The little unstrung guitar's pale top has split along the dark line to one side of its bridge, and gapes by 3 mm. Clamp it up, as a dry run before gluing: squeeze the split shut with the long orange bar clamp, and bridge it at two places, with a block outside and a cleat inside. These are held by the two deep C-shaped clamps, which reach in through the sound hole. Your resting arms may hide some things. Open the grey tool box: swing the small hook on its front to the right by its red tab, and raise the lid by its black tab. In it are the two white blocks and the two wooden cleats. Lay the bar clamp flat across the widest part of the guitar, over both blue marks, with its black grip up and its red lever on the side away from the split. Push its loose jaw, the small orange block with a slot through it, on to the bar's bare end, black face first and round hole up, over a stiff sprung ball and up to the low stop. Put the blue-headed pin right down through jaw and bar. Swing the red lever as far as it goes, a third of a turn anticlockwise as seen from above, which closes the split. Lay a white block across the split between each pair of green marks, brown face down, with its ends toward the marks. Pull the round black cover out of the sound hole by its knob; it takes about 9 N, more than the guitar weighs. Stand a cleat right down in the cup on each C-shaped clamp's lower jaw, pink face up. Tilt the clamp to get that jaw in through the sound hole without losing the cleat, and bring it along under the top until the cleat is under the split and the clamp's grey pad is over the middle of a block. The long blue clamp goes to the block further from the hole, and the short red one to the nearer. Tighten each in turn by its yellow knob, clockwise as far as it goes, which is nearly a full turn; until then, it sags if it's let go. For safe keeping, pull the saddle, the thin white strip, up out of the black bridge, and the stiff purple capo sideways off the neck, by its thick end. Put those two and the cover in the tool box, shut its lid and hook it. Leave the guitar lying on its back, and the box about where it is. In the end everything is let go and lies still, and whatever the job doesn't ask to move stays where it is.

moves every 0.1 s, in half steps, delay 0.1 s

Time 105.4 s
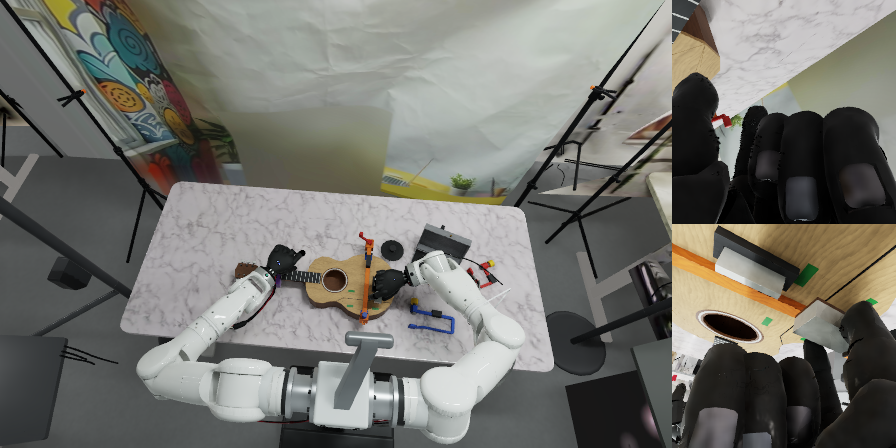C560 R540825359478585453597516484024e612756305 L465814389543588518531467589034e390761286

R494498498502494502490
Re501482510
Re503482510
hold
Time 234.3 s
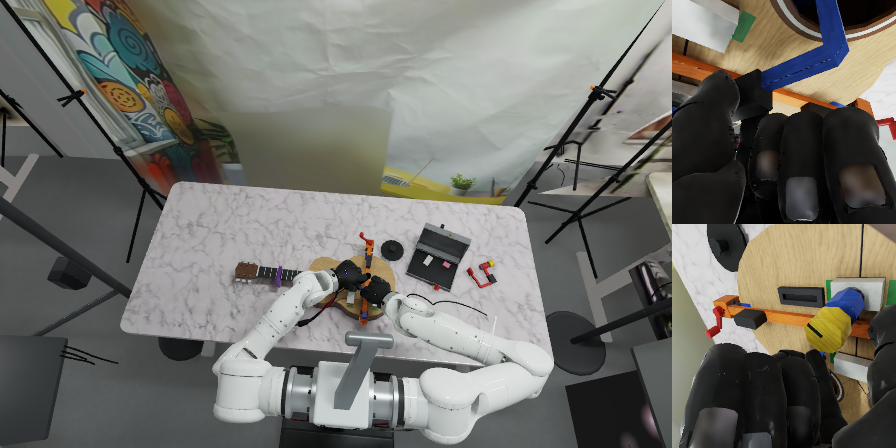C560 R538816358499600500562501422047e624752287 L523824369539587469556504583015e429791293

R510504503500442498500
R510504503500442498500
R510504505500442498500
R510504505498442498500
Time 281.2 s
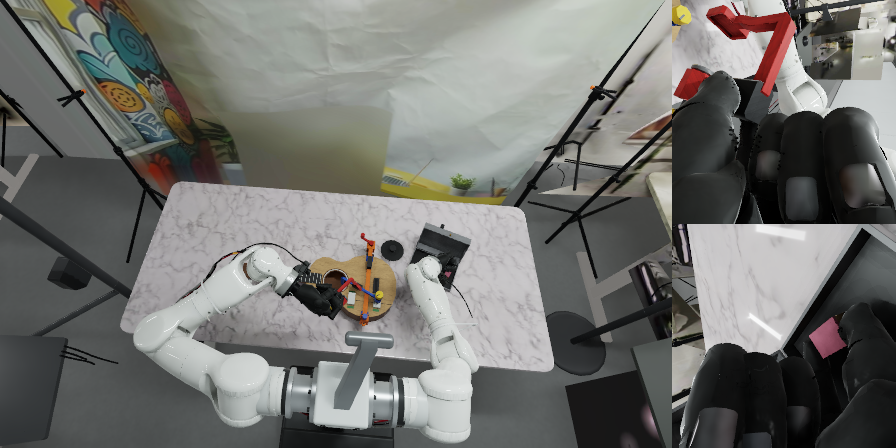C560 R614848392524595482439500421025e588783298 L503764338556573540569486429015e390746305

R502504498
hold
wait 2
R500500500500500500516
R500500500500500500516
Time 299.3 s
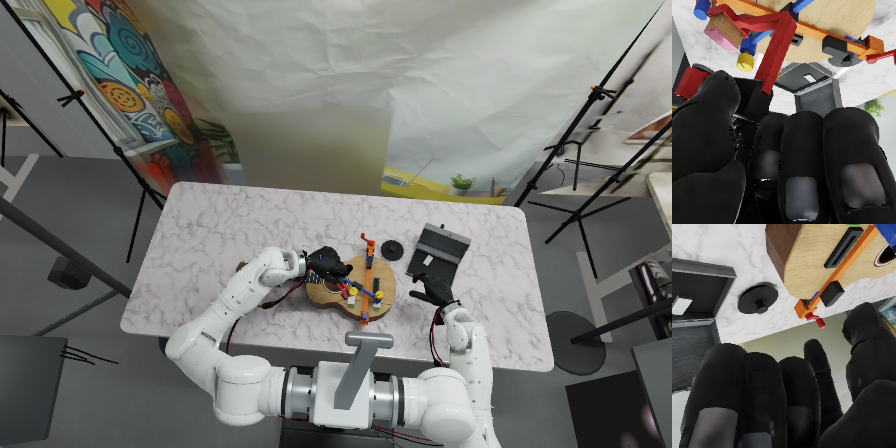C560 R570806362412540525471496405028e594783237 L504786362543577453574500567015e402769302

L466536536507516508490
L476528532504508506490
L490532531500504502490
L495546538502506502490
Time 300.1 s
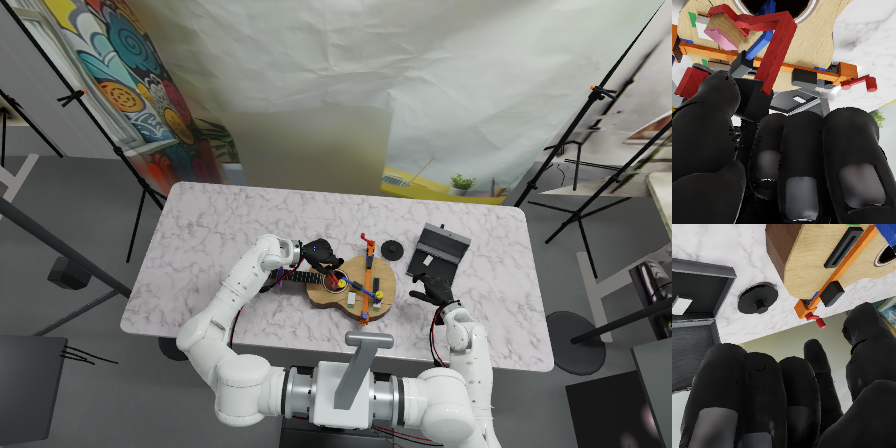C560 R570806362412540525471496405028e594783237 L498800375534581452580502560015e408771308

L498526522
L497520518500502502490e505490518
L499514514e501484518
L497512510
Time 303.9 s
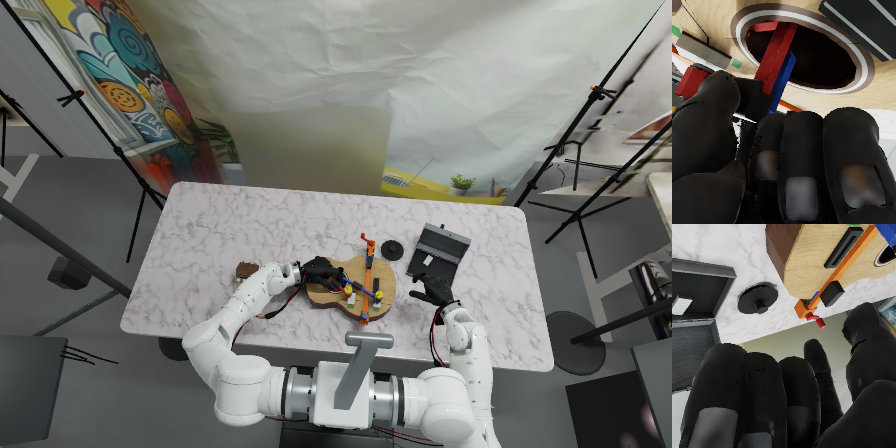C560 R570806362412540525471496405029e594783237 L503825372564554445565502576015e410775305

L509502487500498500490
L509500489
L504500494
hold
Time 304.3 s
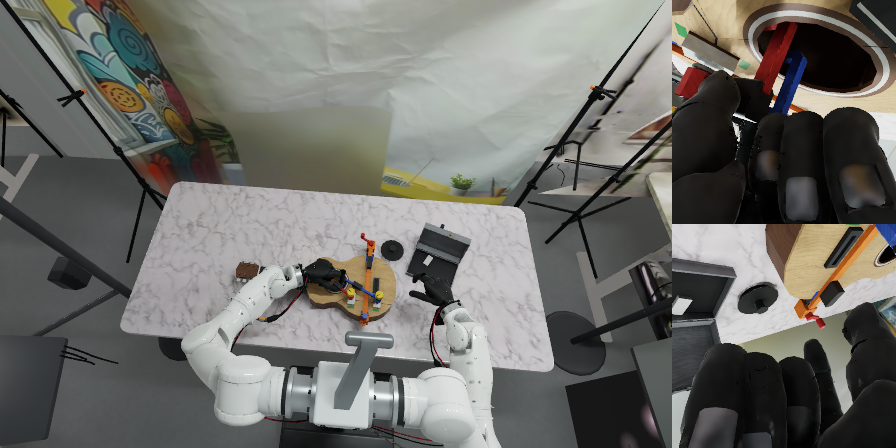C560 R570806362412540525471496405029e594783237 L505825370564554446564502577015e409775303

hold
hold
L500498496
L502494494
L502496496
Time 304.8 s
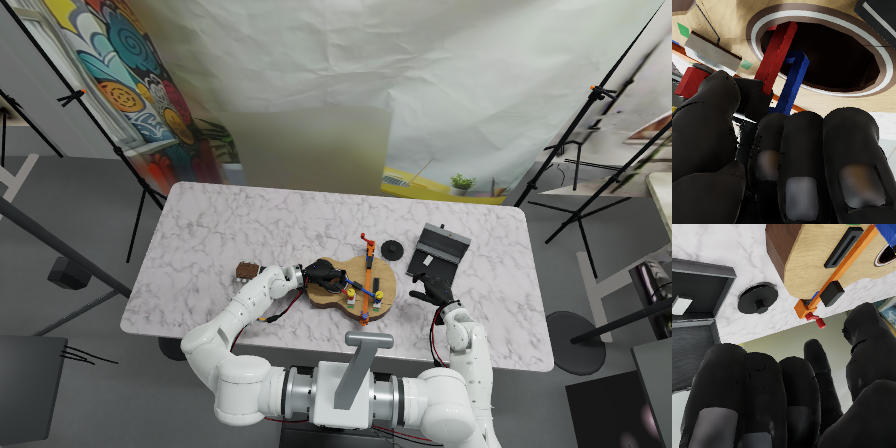C560 R570806362412540525471496405029e594783237 L505825369564554446564502577015e409775303

hold
hold
hold
R496498504502498498500e500502504
R487492517508496497500e503506514
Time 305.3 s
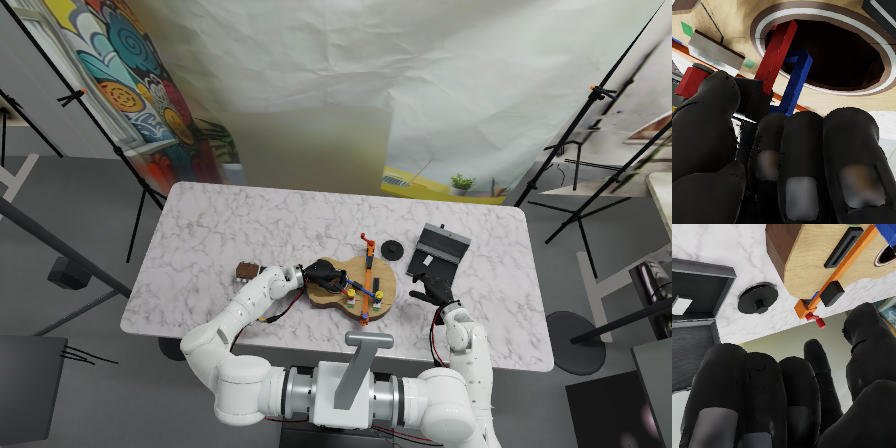C560 R569806362412540525471496404029e594783237 L505824369564554445564502577015e409775303

R472482534516494495500e504510528
R457476547521490491500e503514540
R440464558529486488500e504518554
R424454563535480488500e505518566
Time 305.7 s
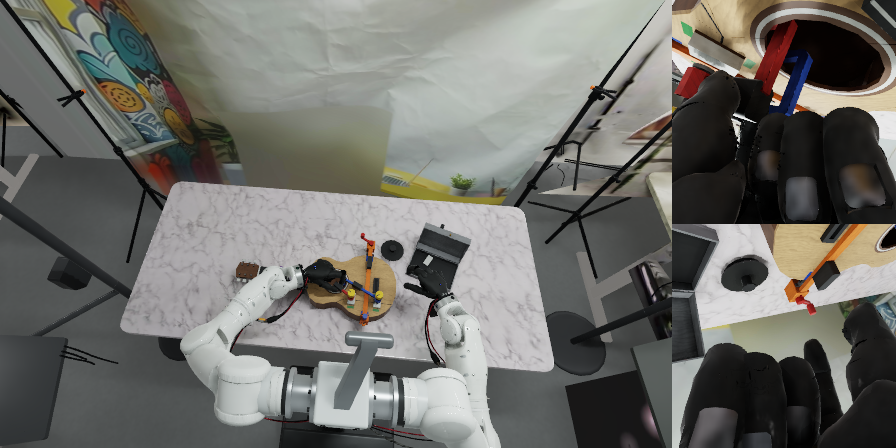C560 R563801370413542526476511403029e595785243 L505824369564554445564502577015e409775303

R406444563541476485500e507516576
R390436560547472483500e508510586
R373430547551464480500e508506594
R362428532554460476500e507498600
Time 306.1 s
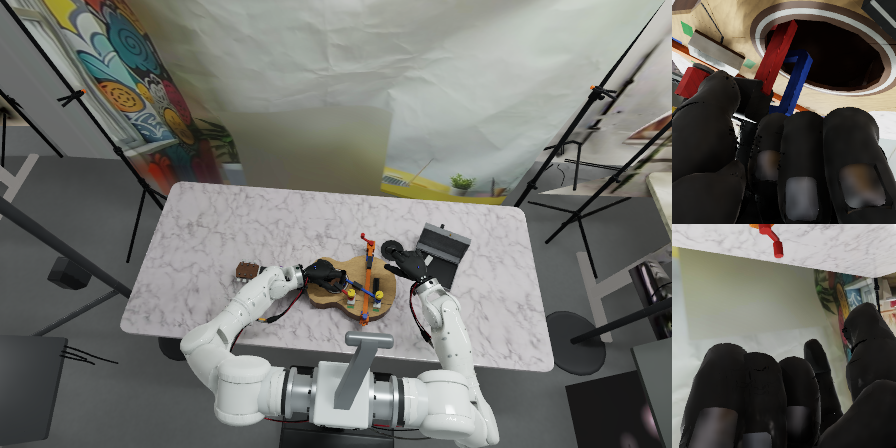C560 R543789382414544524497544410029e596788259 L505824369564554445564502577015e409775303

R353432514556456474500e509490604
R349444490556450472500e509480606
R355462468556444468500e509470604
R366486451552440464500e509460602
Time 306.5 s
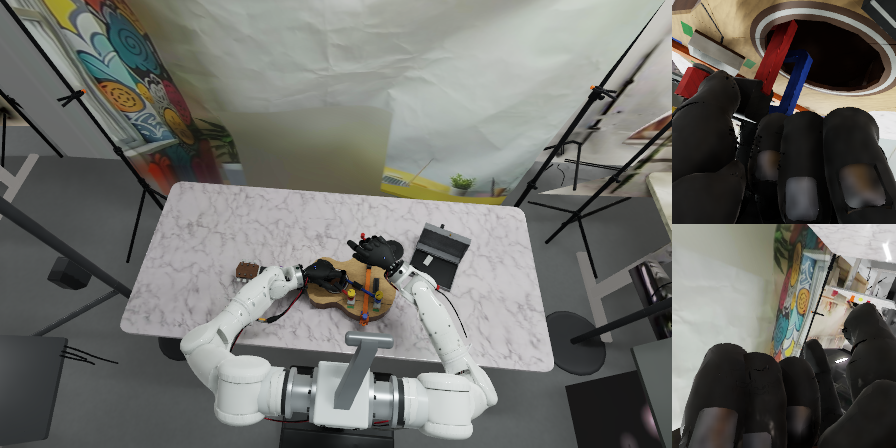C560 R517776384416551518530571436029e598786277 L505824369564554445564502577015e409775303

R388510440547440461500e509450598
R413534434543440459500e510442590
R443558434539442455500e510436584
R478576441533444450500e509432574
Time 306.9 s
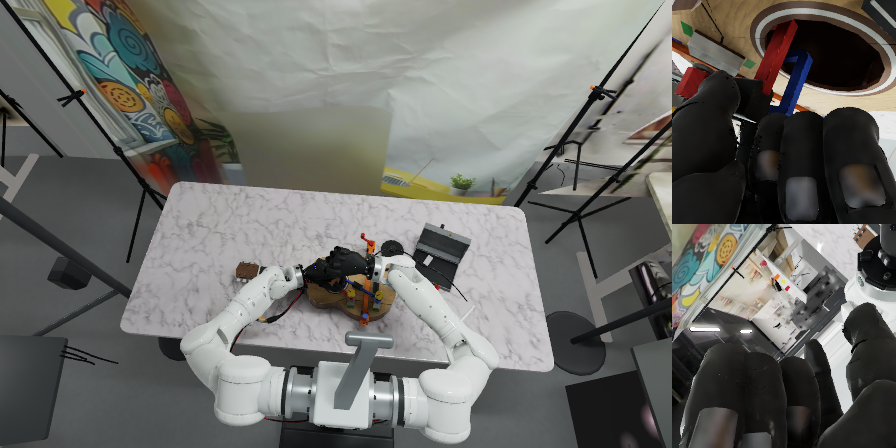C560 R491778370430572504571570493029e600775299 L505824369564554445564502577015e409775303

R511584453527448448500e509430566
R538584469521456448500e508428556
R561580482515462449500e509432545
R576570491511468451500e507436538
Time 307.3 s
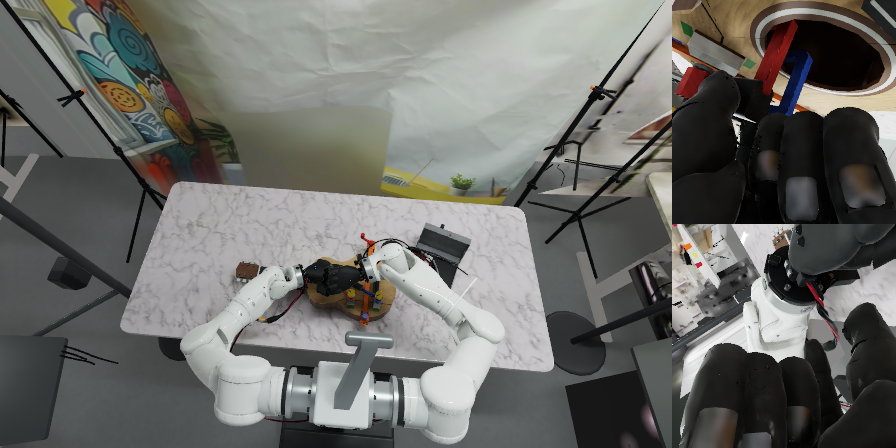C560 R495795360461592498587537533029e602761312 L505824369564554445564502577015e409775303

R580556503509476455500e508440530
R579544507507482461500e505448522
R569532509504488468500e505458516
R555520508500492476500e503470510
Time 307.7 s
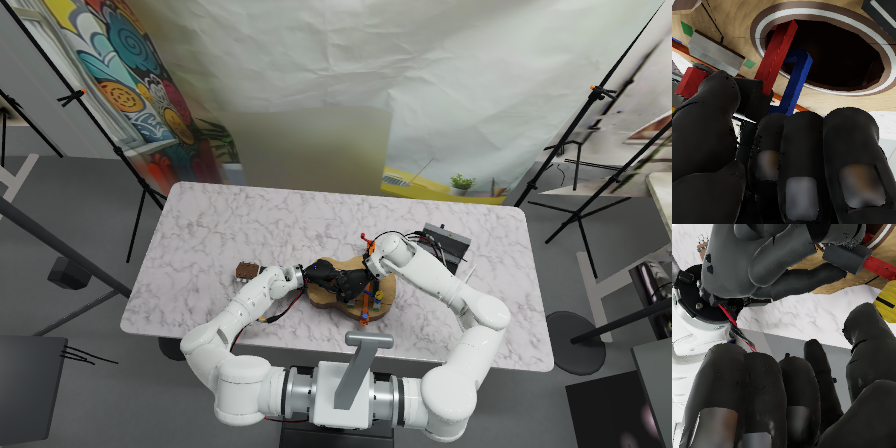C560 R510806359491600500587508549029e603750318 L505824369564554445564502577015e409775303

R532510506501496486500e502482506
R512504503e502492502
R504502502
hold
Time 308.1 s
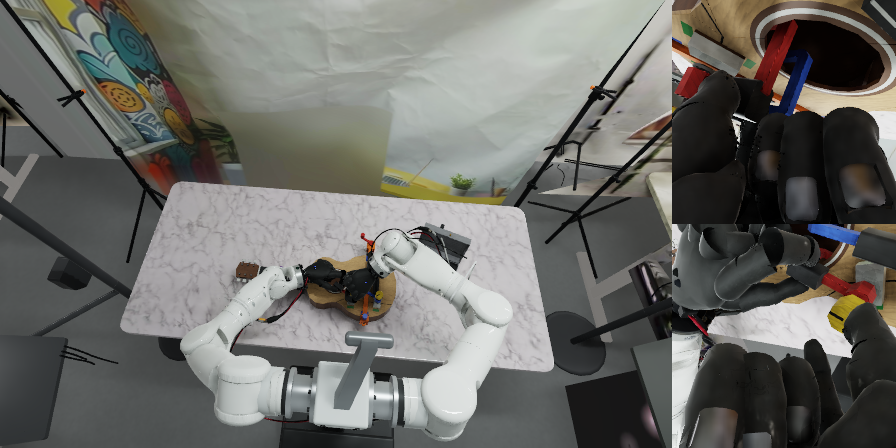C560 R516808360499600500586501552029e603746319 L505824369564554445564502577015e409775303

hold
hold
R500502502502500500514
R500502502502500500514
R500502500500500500507
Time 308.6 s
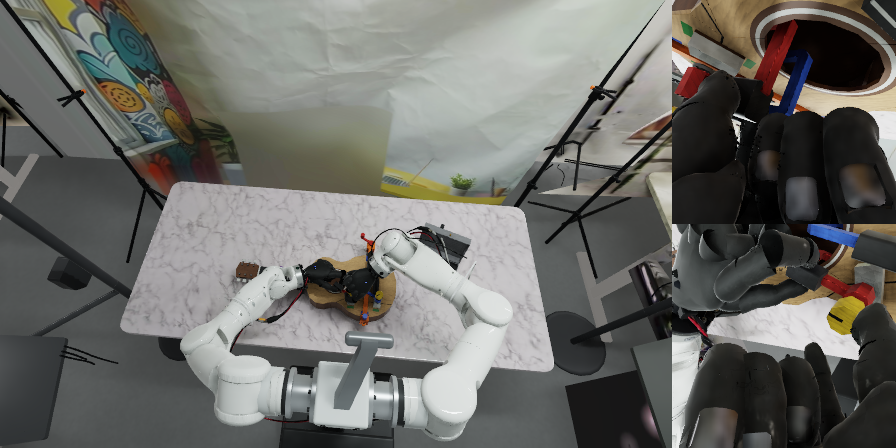C560 R516808360500600500586500551038e603746319 L505824369564554445564502577015e409775303

hold
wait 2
R500512500
R500524500
R500530498
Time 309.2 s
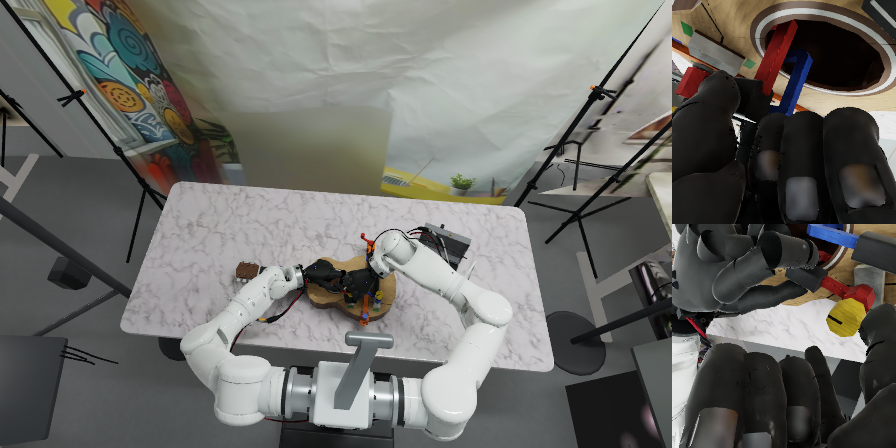C560 R516809360499600500586500552042e603747319 L505824369564554445564502577015e409775303

R500524500
R500520500
R500512500
R500512500
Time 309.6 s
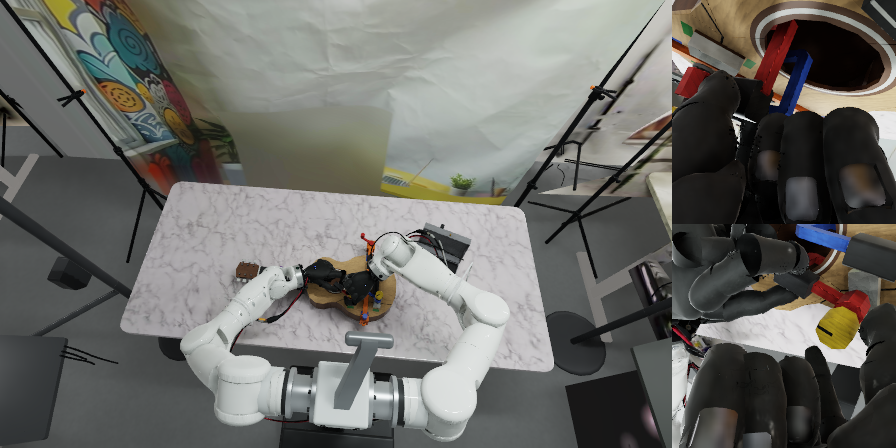C560 R516813360499600500586501552042e602748319 L505824369564554445564502577015e409775303

R498514502
R500516500e496496504
R500516500e498496504
R502510502
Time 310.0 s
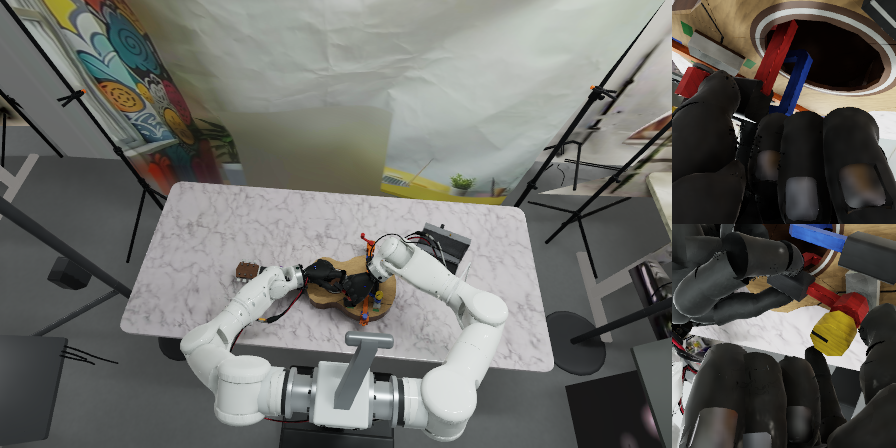C560 R516816360499600500586501552042e602749319 L505824369564554445564502577015e409775303

hold
hold
hold
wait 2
R500500500500500500460
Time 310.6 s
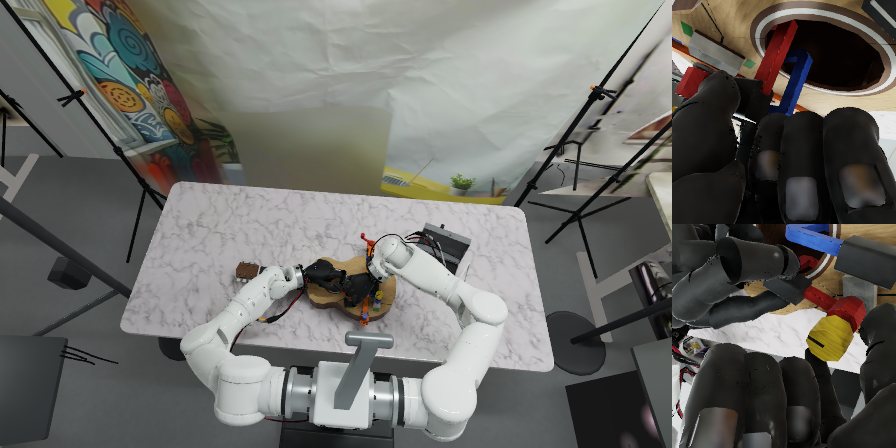C560 R516817360499600500586500552042e601748319 L505824369564554445564502577015e409775303

R500500500500500500460
R500500500500500500479
R500500500500500500479
R500500500500500500479
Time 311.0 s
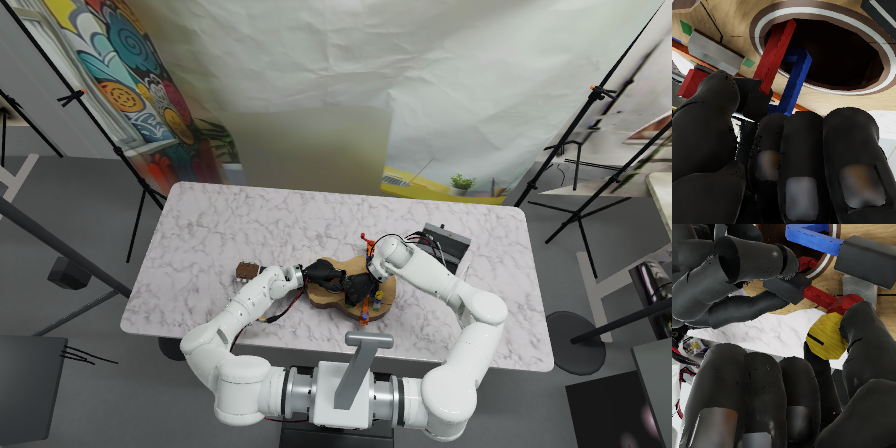C560 R516817360500600500586500552025e602749318 L505824369564554446564502577015e409775303

R500500500500524500490
R500500500500546500490
R500498496500552500490
R500498496502554500490
R500498496502554500490
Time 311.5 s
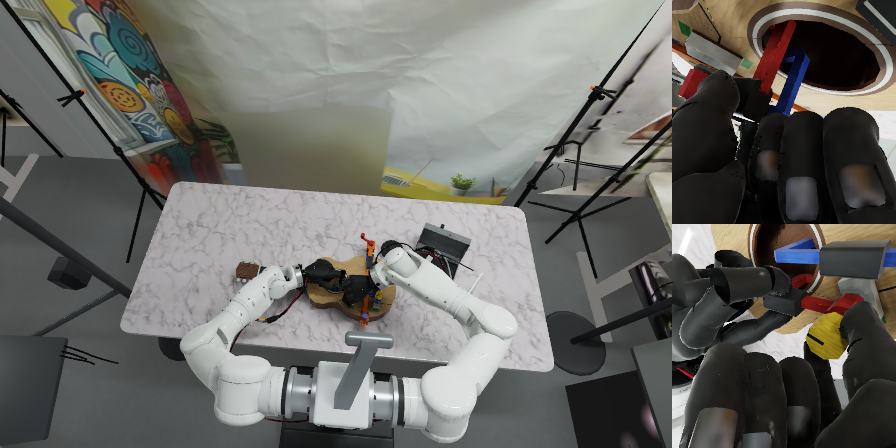C560 R516817361499600500598501521025e608754310 L505824369564554446563502577015e409775303

R502498496500552500490e525520454
R502498498500552500490e521512462
R502498498502554500490
R502498498502554500490
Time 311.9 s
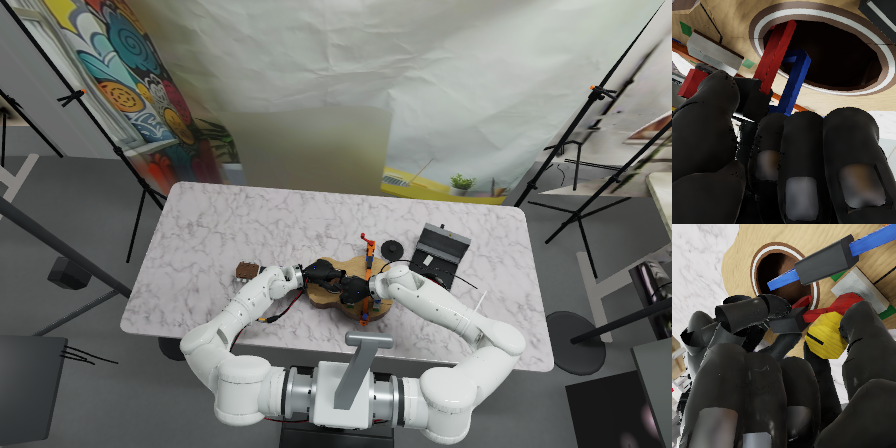C560 R515817360499600499598501480025e612760301 L505824369564554446564502577015e409775303

R502498498502554498490
R502498498500554498490
R502498498500554500490
R502498498500554500490
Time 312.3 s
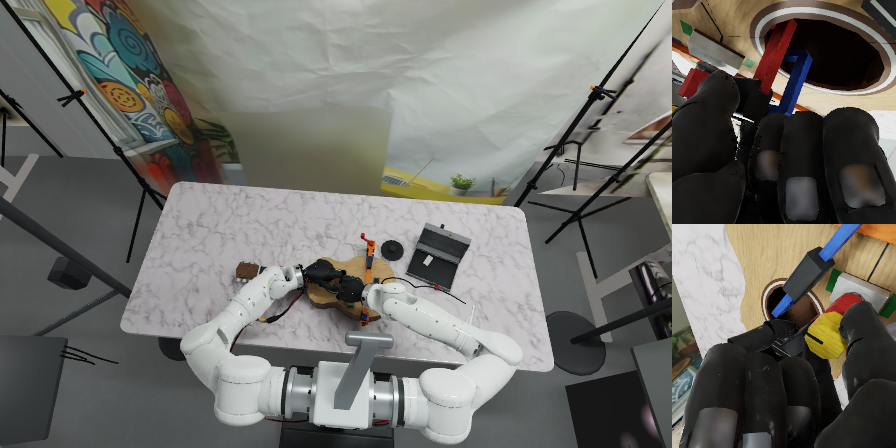C560 R516817360499600500582501443024e611767296 L505824369564554446564502577015e409775303

R502498498500554500490
R502498500500554500490
R502500500500554500490
R502500500500554500490
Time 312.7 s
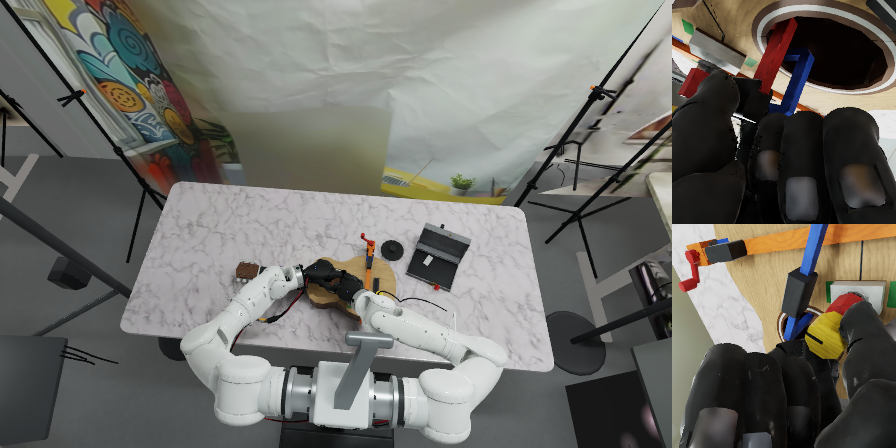C560 R516817360499600500553501415024e604775295 L505824369564553445564501577015e409775303

R502500498500554500490
R502502500500530500490 L498502502
R500502500498506500490 L496502502
L498502502
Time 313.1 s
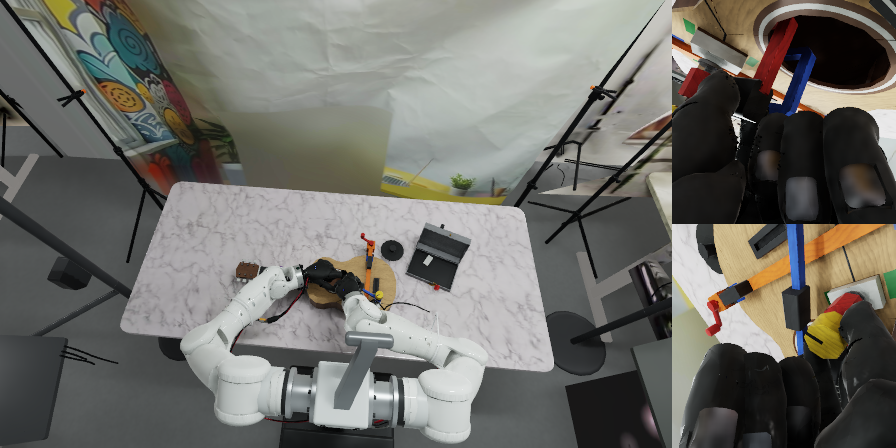C560 R516817360499600500527501404024e594781296 L506824368564553445564501577015e409775303

hold
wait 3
R502500500500500498530
R502500500500500498530
R502500500500500500521
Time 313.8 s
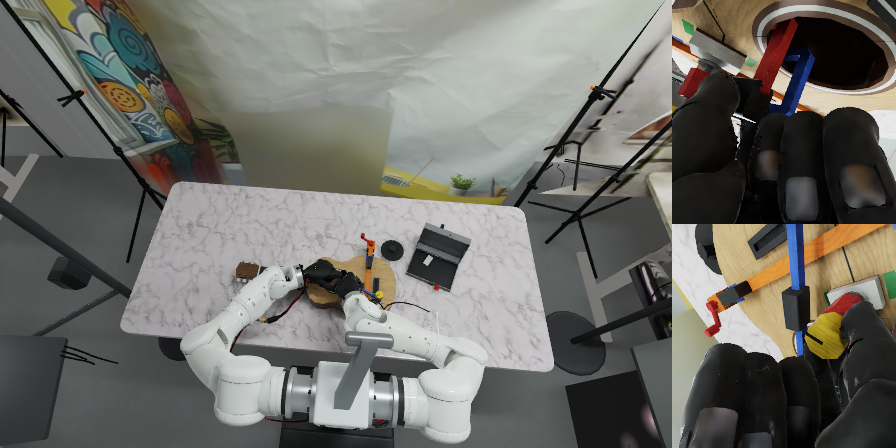C560 R516817360499600500527500404026e594781296 L506824369564554445564501577015e409775303

L504494498
L504494498
L504496498
L504498498
R498500500502474500500
R498500500502448500500
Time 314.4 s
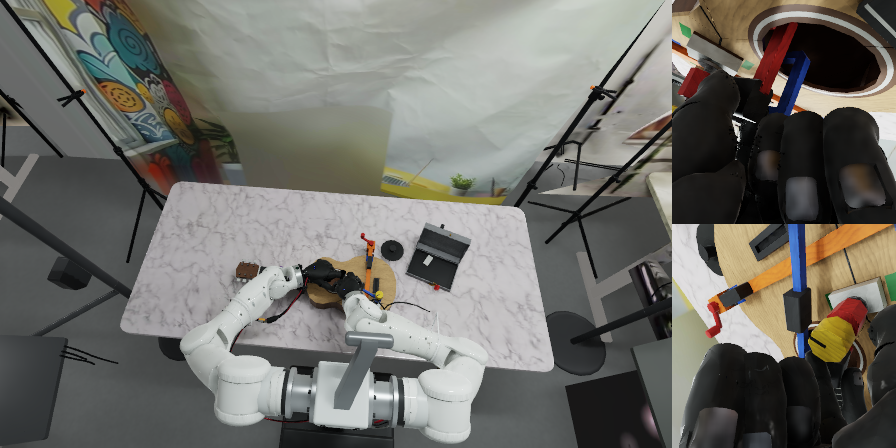C560 R516817360499600500530500405047e596780296 L505824369564554446564502577015e409775303

R506498502502440498500
R504494504502440500500
R502494504502440500500
R504498506500440500500
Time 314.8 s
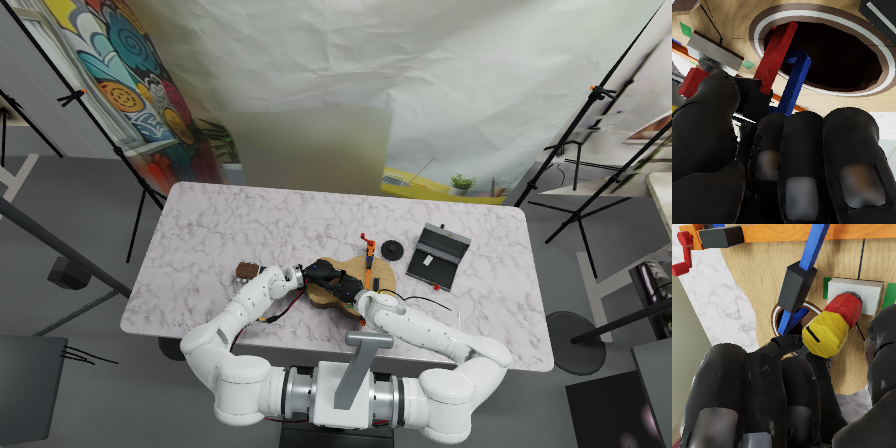C560 R515817360499600500569501427047e608771295 L505824369564554446564502577015e409775303

R506500506500440498500
R508502505502442498500
R508502505502442498500
R508504505500442498500
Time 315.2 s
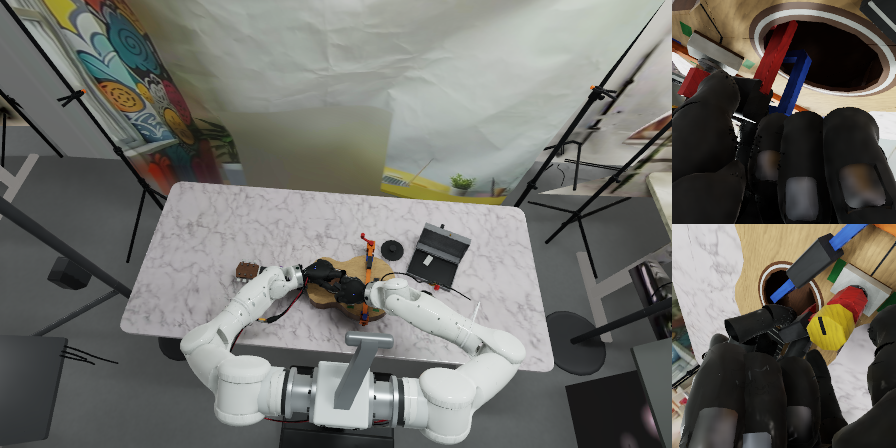C560 R515816360498600501594502466047e613763298 L505824369564554446564502577015e409775303

R509504507500440498500
R507504508500440498500
R507504508500442498500
R506504506500442498500e466448566
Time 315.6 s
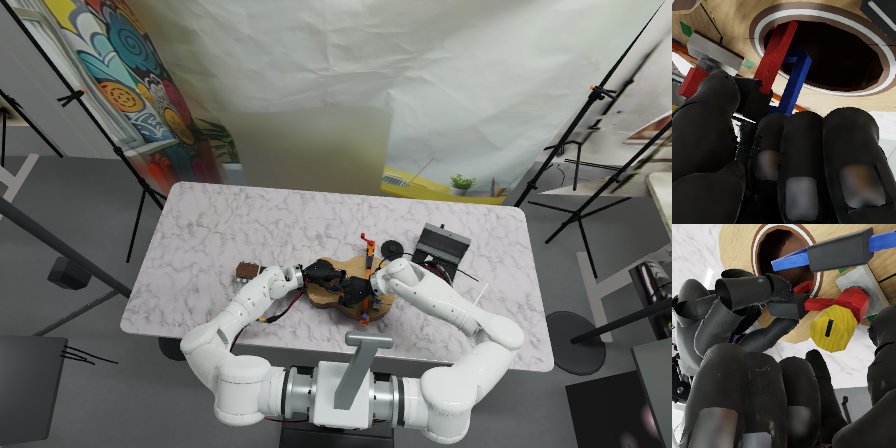C560 R515816359498600501599502512047e610756307 L505824369564554446564502577015e409775303

R507504508500442498500e459448569
R509506509500440496500
R507504508500468496500
R507504510
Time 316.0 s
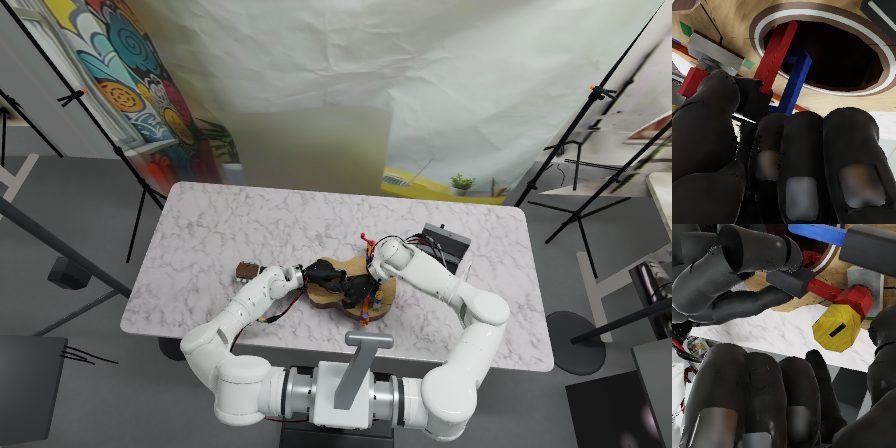C560 R515816359498600500586501551047e602748319 L505824369564554446564502577015e409775303

R504504502
R504502502
R502502502
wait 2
R502502500500500500460
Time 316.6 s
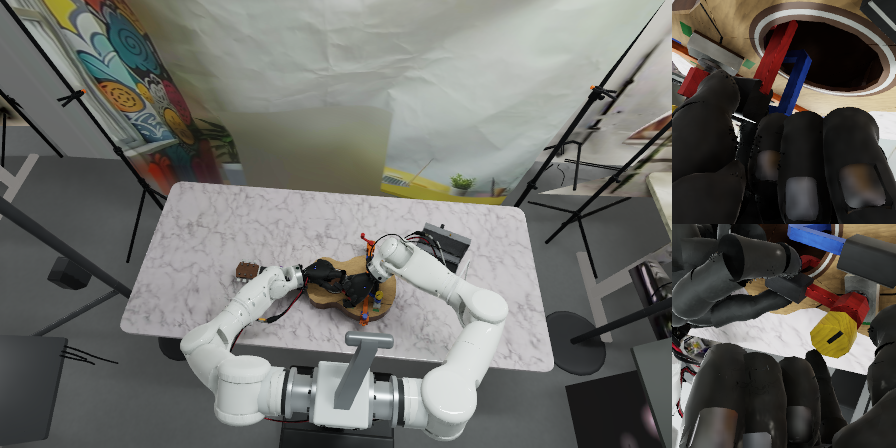C560 R516817360499600500586501552047e601747320 L505824369564554446564502577015e409775303

R502500500500500500460
R500500500500500500478
R500500500500500500479
R500500500500500500479
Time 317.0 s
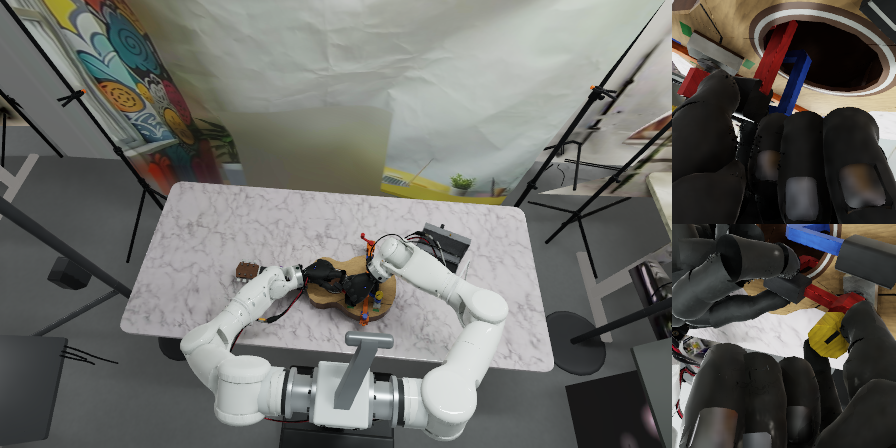C560 R516817360499600500586500552024e602747320 L505824369564554446564502577015e409775303

R500500500500500500479
R500500500500516500490
R500500500500532500490
R500500498500536500490
R500500498500538500490
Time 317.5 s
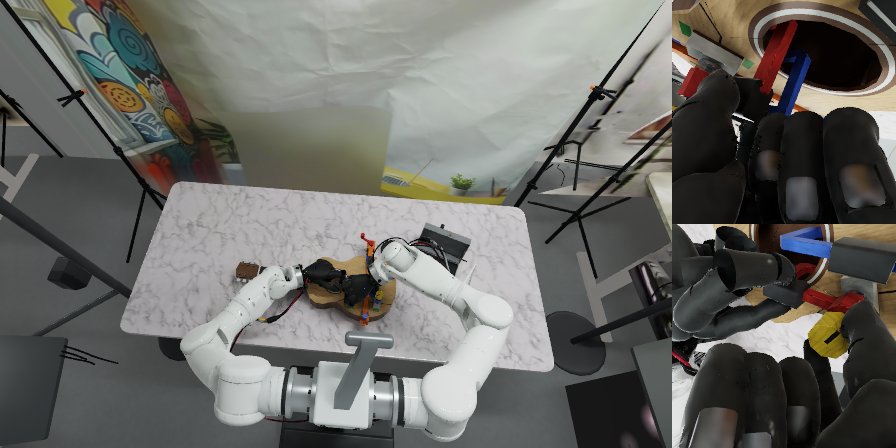C560 R516817360499600500593501538024e605749316 L505824369564554446564502577015e409775303

R500500498502538500490
R500500498502536500490
R500498498502536500490e522510468
R500498498500538500490e520508473
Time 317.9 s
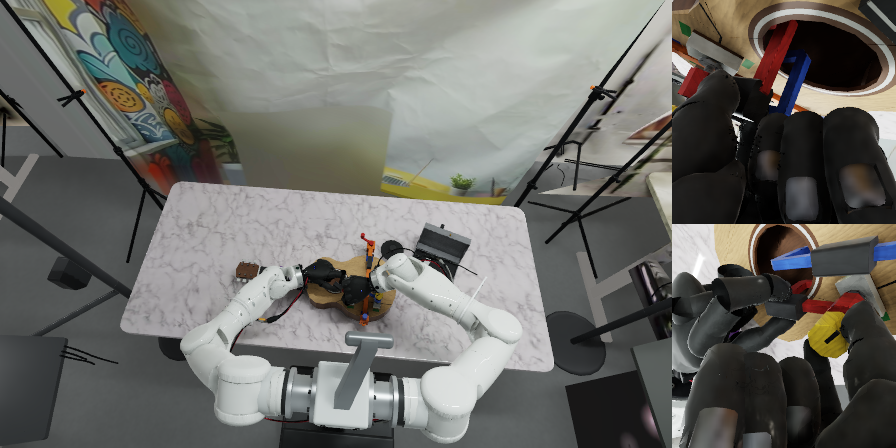C560 R516817360499600500599501510024e610754308 L505824369564554446564502577015e409775303

R500500498502536500490
R500500500502536500490
R500500500500538500490
R502500500500538500490
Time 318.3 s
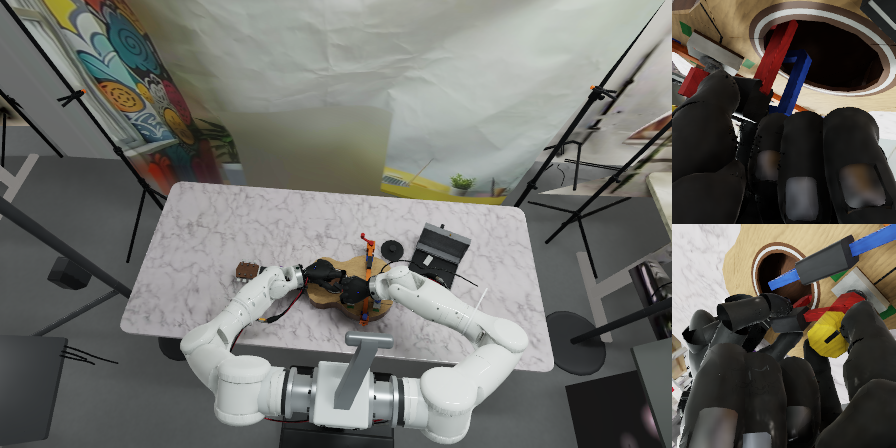C560 R516817360499600500598501482024e613757302 L505824369564554446564502577015e409775303

R502500498502538500490
R502500498502538498490
R502500498500536498490
R500500498500536500490
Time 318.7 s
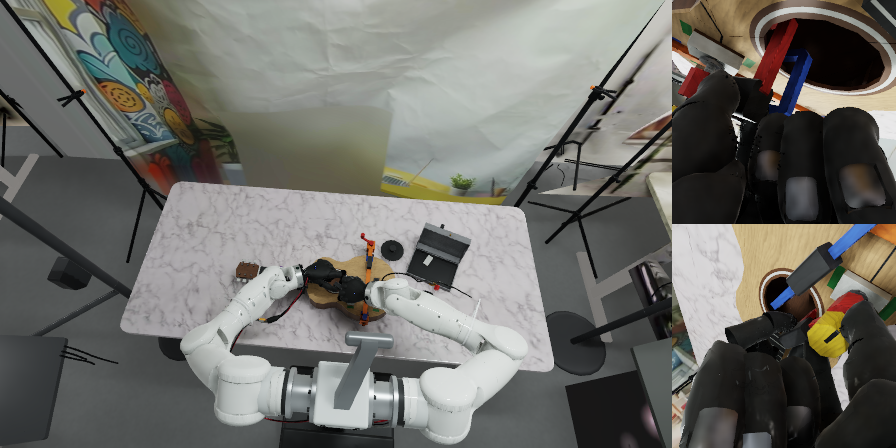C560 R516817360499600501589501455024e614761298 L505824369564554446564502577015e409775303

R500500500500538500490
R502500498500538500490
R502502498500538500490
R500502498498538500490
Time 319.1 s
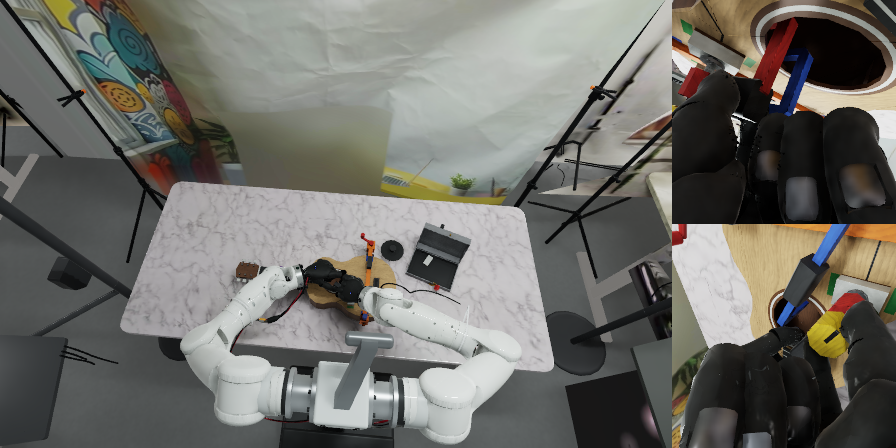C560 R516817360499600501576501435024e611765297 L505824369564554446564501577015e409775303

R500502498498538500490
R502502498500538500490
R502502498500538500490
R502502498498538500490
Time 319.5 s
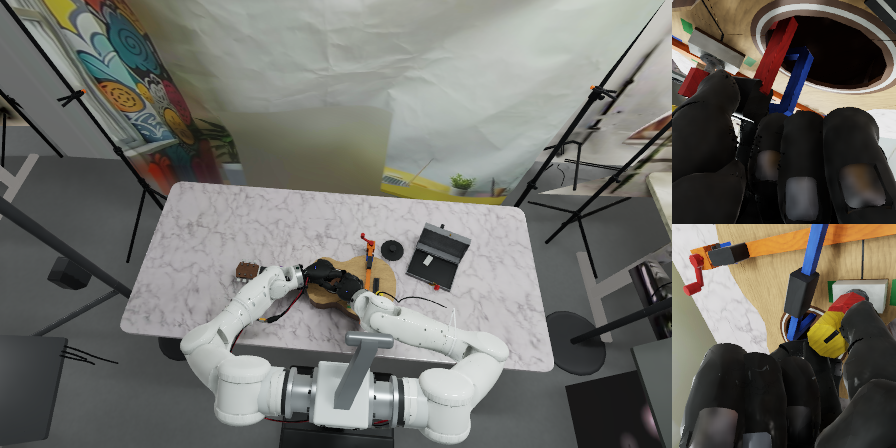C560 R516816361499600501551501414024e605772298 L505824369565554446564501577015e409775303

R502504498498538498490
R500504498498538498490
R500504498500522500490
R502504498
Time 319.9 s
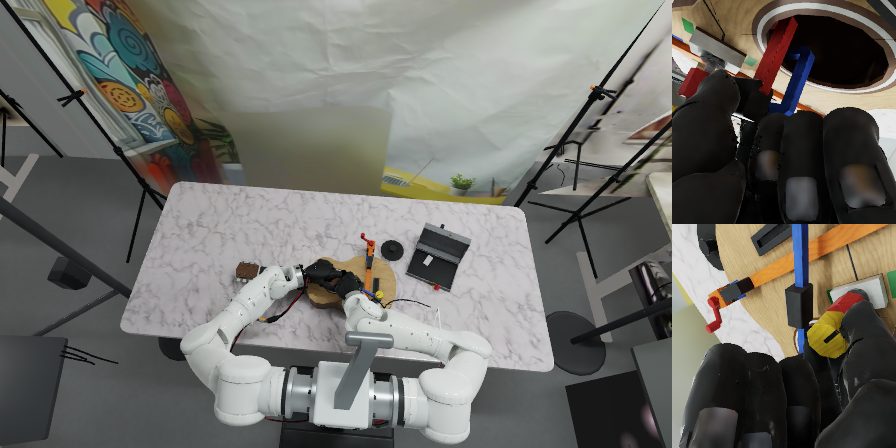C560 R516816361500600501529501404024e597777300 L506824369565553445564501577015e409775303

R502504498
R502504498
R502504498
R502504498
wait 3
R502502498498500498530
R502502498498500498530
R502502500498500500520
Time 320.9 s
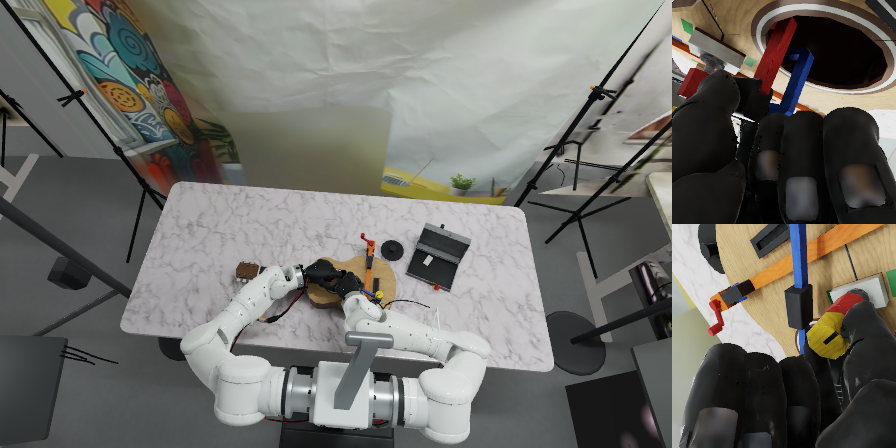C560 R516817360500600500526501403035e596778299 L505824369564554446564501577015e409775303

R496494504
R496494502
R496496502
R496496502
R498498500502474500500
